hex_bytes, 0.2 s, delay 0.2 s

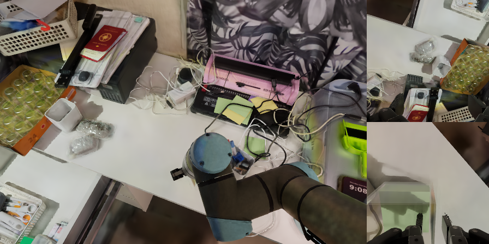R 23 698 249, -11 97 23, -91 0 -41, 29. L -367 324 227, -1 87 49, -100 -2 2, 88. Camera 762, 0 86 52, 100 0 0

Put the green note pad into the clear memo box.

7707A461081984E8A3088800800800800800800000
